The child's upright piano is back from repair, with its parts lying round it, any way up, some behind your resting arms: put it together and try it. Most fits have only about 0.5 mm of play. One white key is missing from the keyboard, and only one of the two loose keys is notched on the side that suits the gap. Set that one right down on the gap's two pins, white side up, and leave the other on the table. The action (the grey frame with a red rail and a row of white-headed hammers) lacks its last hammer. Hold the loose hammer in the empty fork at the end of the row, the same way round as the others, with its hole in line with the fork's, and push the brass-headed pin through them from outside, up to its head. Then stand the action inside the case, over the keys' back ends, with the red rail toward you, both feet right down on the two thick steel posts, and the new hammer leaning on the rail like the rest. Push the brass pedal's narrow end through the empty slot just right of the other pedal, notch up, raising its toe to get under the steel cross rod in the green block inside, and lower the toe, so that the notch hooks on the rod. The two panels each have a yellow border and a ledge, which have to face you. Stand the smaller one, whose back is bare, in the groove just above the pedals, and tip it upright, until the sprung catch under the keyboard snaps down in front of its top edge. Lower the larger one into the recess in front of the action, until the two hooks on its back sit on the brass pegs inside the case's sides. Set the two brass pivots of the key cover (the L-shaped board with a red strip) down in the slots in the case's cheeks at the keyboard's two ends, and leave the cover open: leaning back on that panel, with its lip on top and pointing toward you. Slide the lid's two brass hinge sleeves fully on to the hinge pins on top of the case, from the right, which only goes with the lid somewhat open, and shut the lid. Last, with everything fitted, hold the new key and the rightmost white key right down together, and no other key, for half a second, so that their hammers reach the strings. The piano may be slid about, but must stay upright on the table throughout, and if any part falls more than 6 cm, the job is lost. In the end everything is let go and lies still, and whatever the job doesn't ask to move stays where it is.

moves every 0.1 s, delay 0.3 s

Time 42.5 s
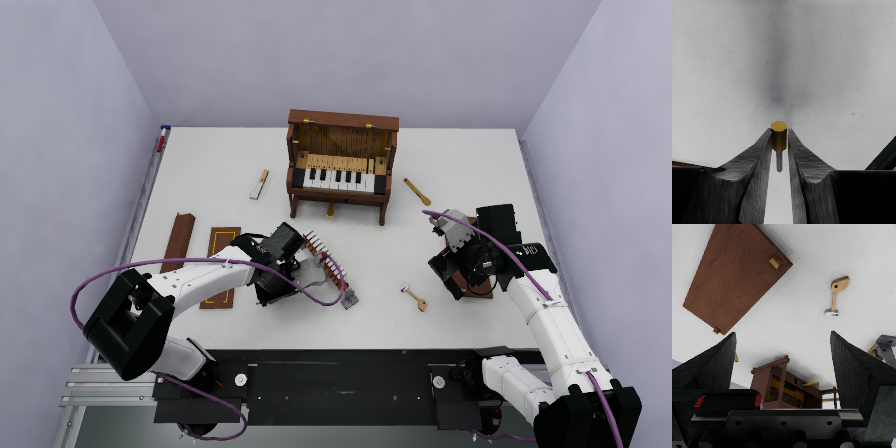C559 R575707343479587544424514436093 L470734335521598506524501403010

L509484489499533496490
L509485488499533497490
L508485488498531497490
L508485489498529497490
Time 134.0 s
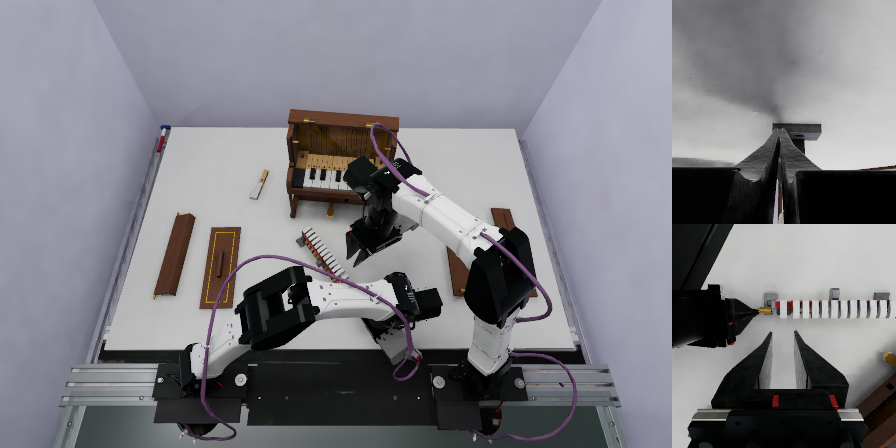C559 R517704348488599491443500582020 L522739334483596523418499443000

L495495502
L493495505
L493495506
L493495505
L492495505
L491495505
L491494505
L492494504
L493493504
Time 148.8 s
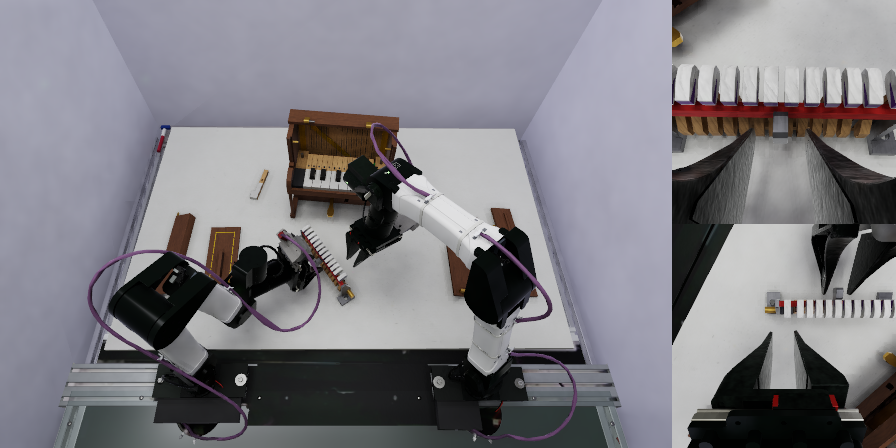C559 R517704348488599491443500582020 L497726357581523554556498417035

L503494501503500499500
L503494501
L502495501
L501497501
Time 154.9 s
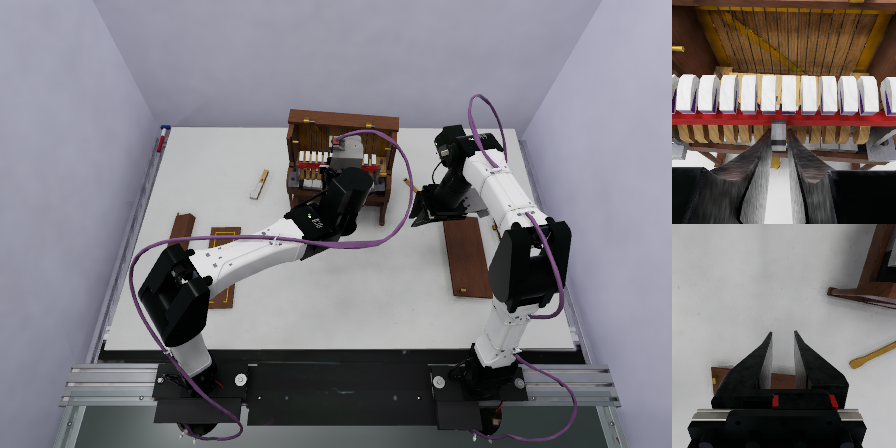C559 R554704374486599499489500599020 L508676390501520598600503498010

hold
hold
hold
hold
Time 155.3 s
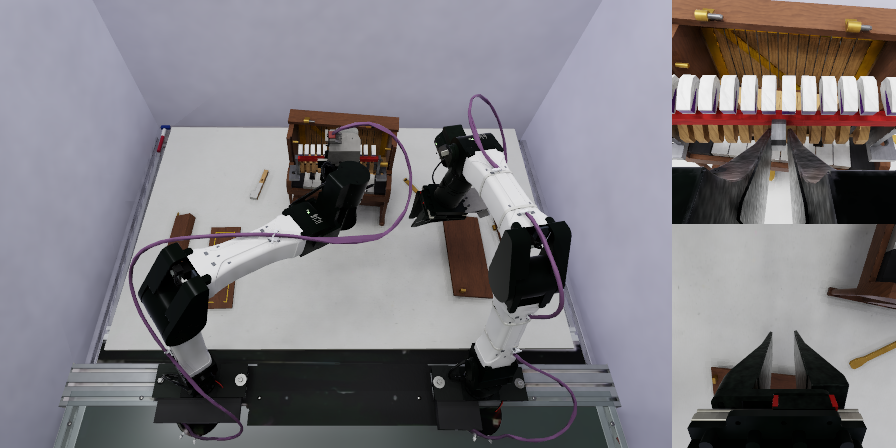C559 R554704374486599499489500599020 L508672392501516599600499499010

hold
L500501500
L500502501
L500503502
L500503504
L500504507
L500504509
L501503510
L502503511
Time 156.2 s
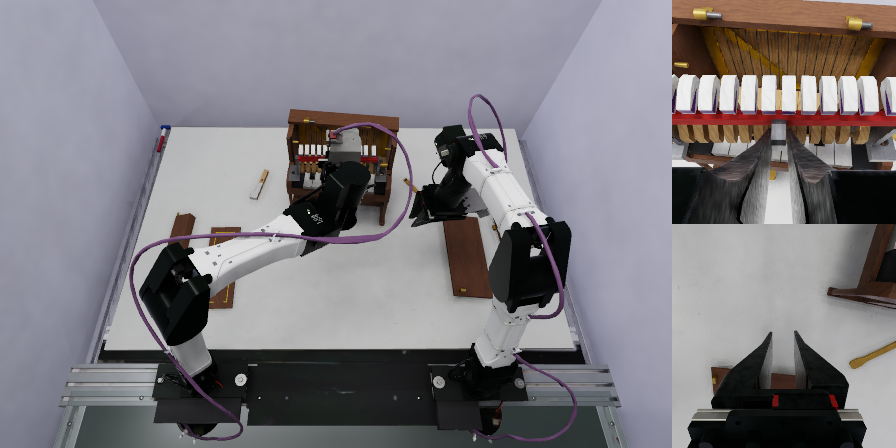C559 R554704374486599499489500599020 L508673393501517599600500499010

L503502511
L503501511
L503501511
L503501510501500498491
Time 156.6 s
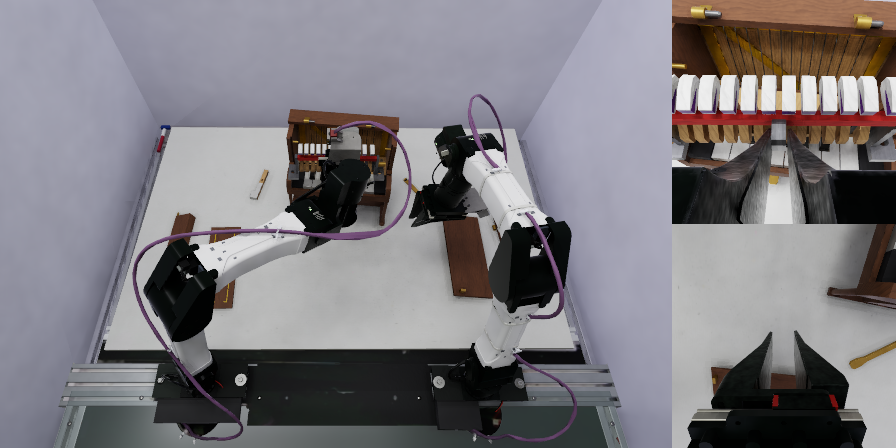C559 R554704374486599499489500599020 L507675395500518598600501500010

L503500508
L503500507
L502500508
L502498507
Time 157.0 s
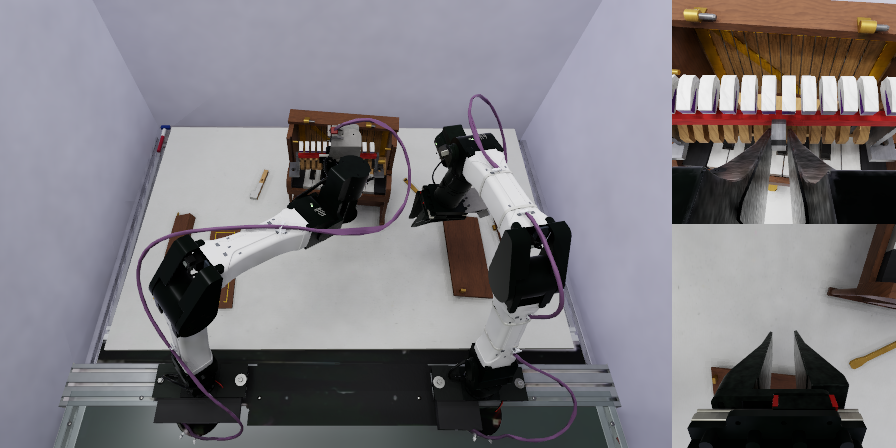C559 R554704374486599499489500599020 L508677398499518598600501500010

L501499507
L502499506
L502499505
L502499505
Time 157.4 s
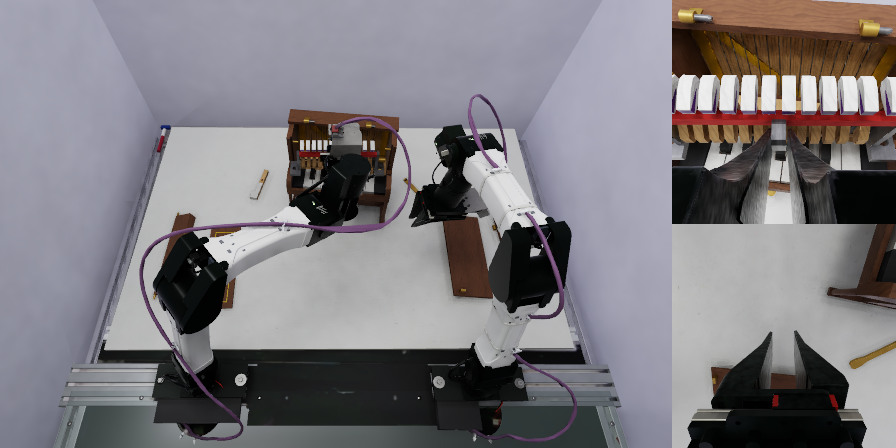C559 R554704374486599499489500599020 L508677400499518598600501501010

L502498504
L502497503
L502497502
L502497502
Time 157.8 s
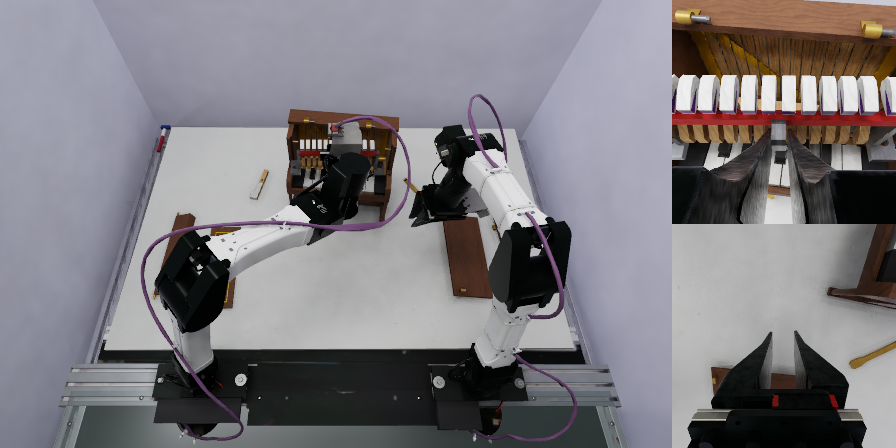C559 R554704374486599499489500599020 L508678401499518598600501501010

L502497501
L502498501
L501498501
hold
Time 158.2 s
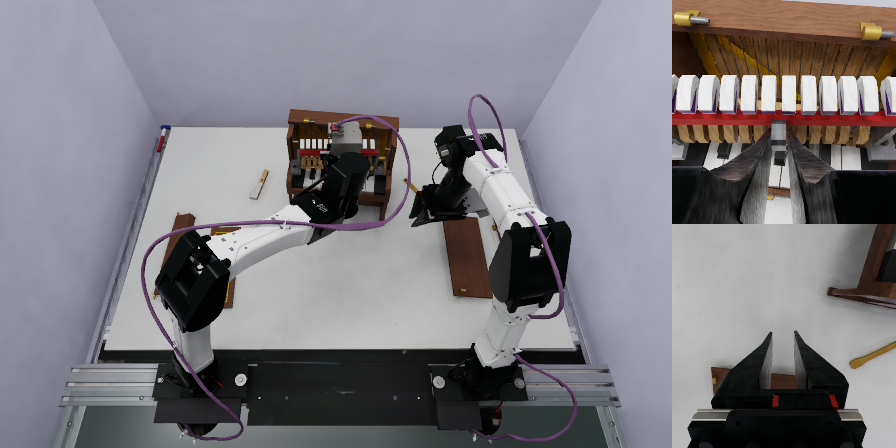C559 R554704374486599499489500599020 L508678401499517598600501501010

hold
hold
hold
hold
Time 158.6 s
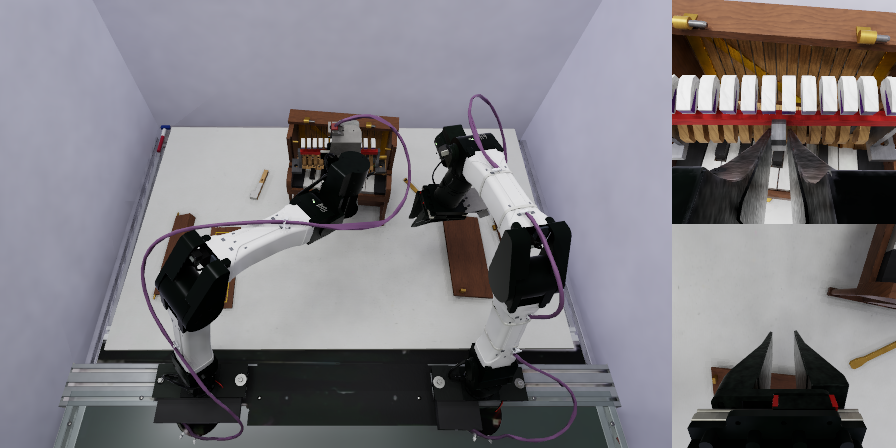C559 R554704374486599499489500599020 L508677402500517599600500500010

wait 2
L502501499
L503501498500501500491
L504501498
L504500499
L504500499
L503500499
L503501499
L503500499
L504500499
L504500499501501500491
L504501498
L504501498
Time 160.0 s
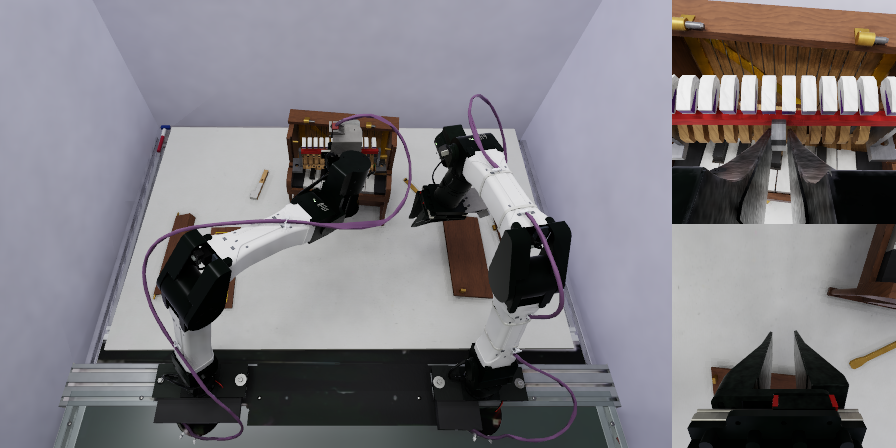C559 R554704374486599499489500599020 L509677402500517599600500500010

L502502499
L501504500
L501504500
L501504500
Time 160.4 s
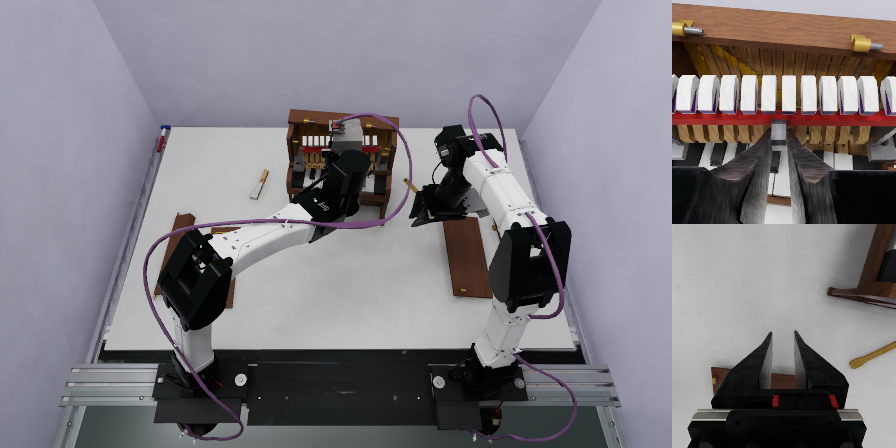C559 R554704374486599499489500599020 L509677403500515599600499500010

L501504500
L501504500499502501491
L501504500
L501504500
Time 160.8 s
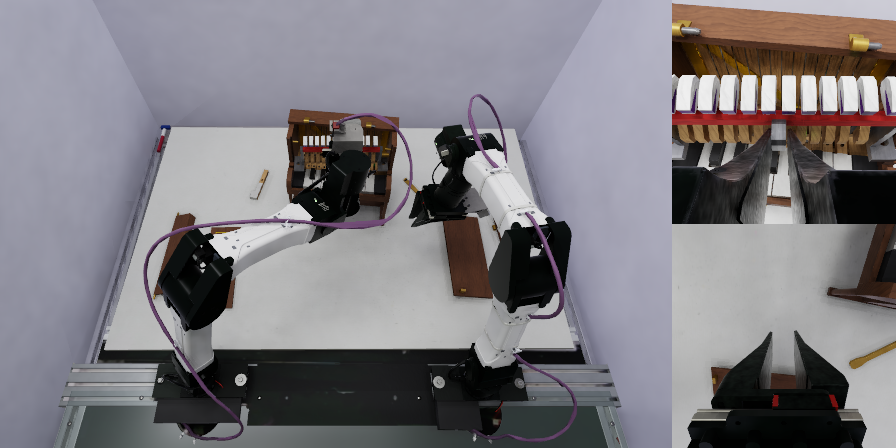C559 R554704374486599499489500599020 L510677403501515599600499499010

L500503501
L500504501500502501491
L500504501
L501504501
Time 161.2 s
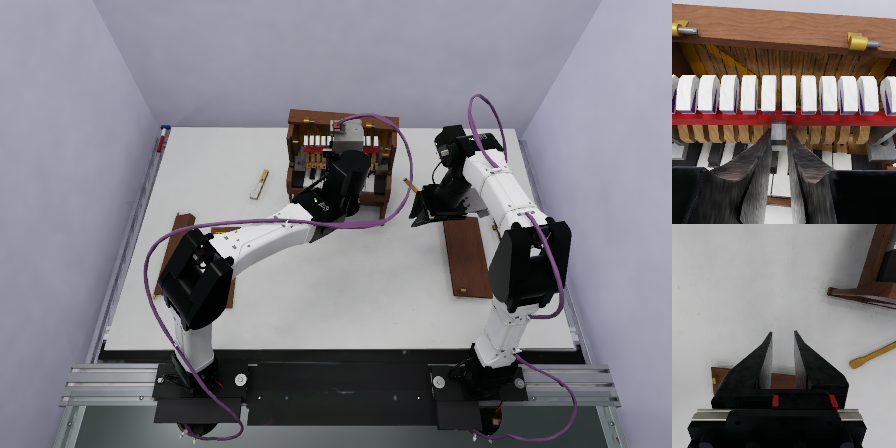C559 R554704374486599499489500599020 L510677403502516599600499499010

L501505500
L501505500
L501505500
L500505500
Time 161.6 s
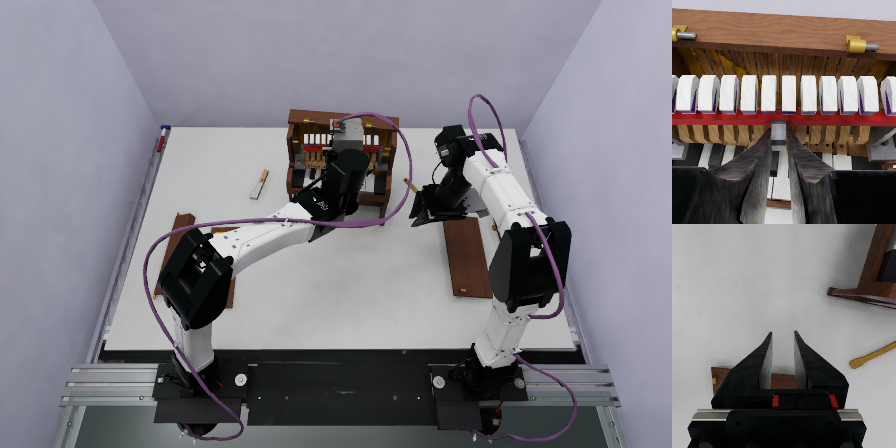C559 R554704374486599499489500599020 L510677404503515599600500497010

L500505500
L500505499
L499505499
L500505499
L500505499
L500504499
L500503499
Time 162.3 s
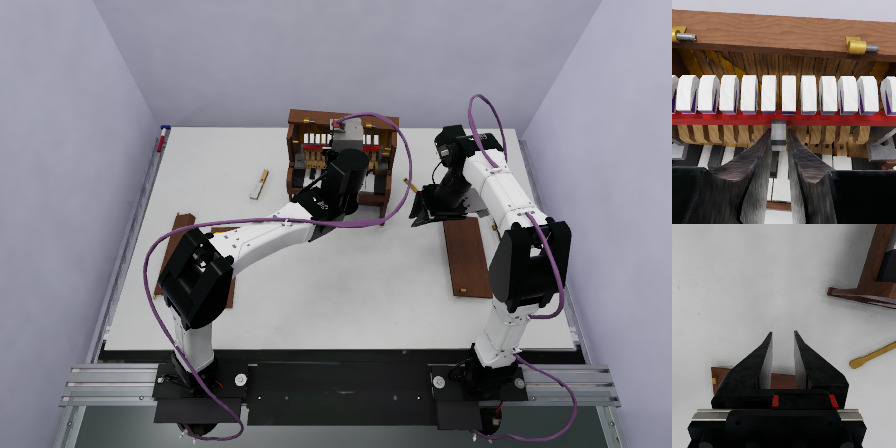C559 R554704374486599499489500599020 L510677404503515599600499497010

L500502499
hold
hold
hold
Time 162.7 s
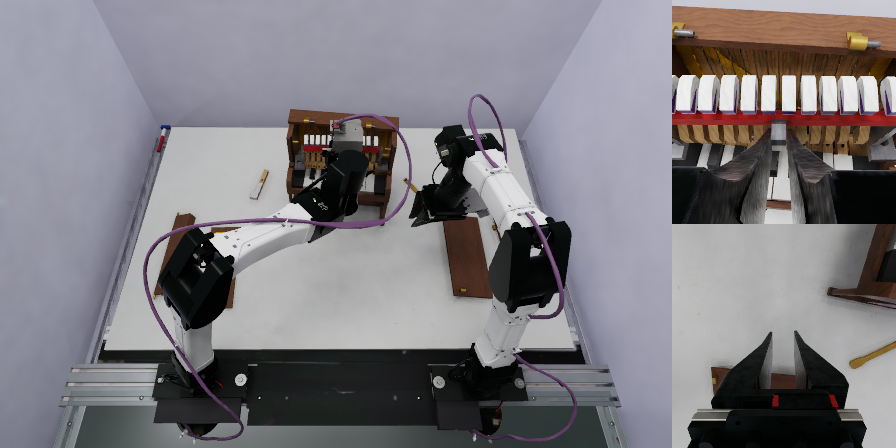C559 R554704374486599499489500599020 L510677404503515599600500497010

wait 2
L499502500
L499502501499501500491
L499502501
L500501501
L499501502500501500491
hold
L499501502500502500491
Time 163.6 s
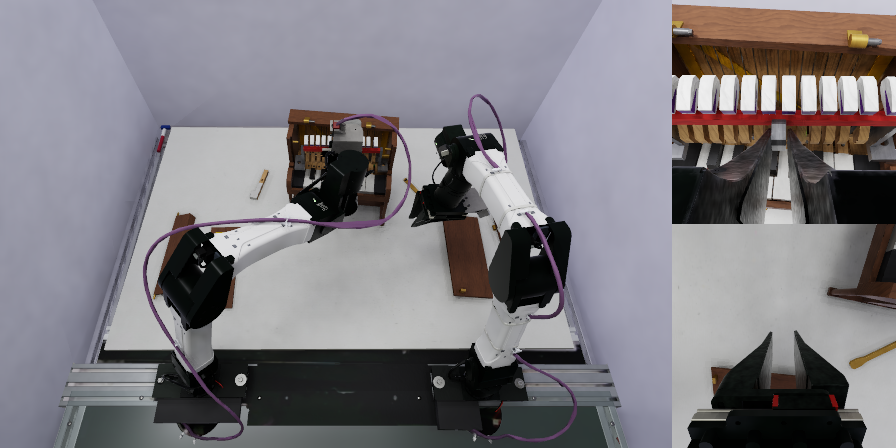C559 R554704374486599499489500599020 L510678404503516599600500497010

L500500503
L500499503
L500498504
L500499505501501500491
